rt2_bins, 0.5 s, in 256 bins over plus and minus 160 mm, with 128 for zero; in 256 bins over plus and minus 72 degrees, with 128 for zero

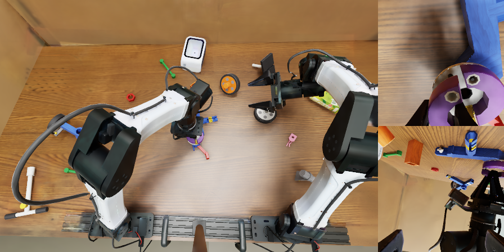R 399 -162 154, 10 90 -42, -98 2 -19, 71. L 298 47 49, -1 0 -100, -9 -100 0, 19. Camera 42 6 748, 38 5 -92, 2 -100 -5

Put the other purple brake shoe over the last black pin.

0 128 128 128 128 128 128 77 128 128 124 128 128 128 255
